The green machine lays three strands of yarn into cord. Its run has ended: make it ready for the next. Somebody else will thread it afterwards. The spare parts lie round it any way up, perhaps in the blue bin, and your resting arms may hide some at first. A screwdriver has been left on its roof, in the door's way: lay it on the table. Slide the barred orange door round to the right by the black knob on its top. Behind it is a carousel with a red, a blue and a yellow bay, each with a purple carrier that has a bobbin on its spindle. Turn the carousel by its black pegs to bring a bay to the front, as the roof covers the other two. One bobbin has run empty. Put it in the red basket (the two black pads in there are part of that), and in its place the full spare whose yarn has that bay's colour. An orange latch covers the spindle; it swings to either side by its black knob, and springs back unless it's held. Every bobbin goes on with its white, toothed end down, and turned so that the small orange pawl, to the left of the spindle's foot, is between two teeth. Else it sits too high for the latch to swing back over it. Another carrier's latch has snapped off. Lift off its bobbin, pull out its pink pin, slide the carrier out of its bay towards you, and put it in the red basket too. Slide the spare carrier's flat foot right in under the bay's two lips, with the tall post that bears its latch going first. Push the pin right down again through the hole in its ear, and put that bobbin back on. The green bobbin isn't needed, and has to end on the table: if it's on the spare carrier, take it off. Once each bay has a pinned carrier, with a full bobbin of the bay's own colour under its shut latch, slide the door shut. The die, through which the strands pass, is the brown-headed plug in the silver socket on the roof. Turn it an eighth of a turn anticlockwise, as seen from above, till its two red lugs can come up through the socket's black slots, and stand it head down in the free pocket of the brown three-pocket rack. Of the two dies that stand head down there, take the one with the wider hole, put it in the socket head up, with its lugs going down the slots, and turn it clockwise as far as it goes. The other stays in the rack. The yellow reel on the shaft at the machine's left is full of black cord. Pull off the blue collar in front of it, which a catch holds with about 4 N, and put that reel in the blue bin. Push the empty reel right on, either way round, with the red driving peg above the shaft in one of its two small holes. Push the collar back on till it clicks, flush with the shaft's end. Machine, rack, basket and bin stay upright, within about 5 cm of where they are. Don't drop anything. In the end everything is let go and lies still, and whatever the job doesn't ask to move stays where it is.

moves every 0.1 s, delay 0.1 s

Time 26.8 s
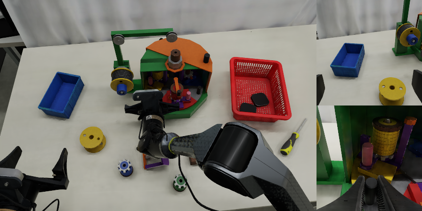C560 R489662360495536593600500505013 L427629298503527596600503496100

R520502481495491500500
R522502483495493500500
R525502486496496500500
R527502488496498500500
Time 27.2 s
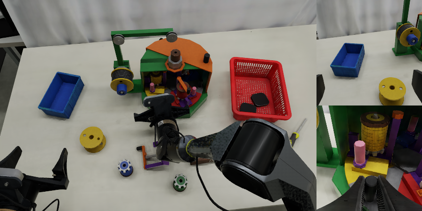C560 R495662353484541590598500517013 L427629298503527596600503496100

R530502491
R533501493
R535501497500503500500
R536501501500504500500
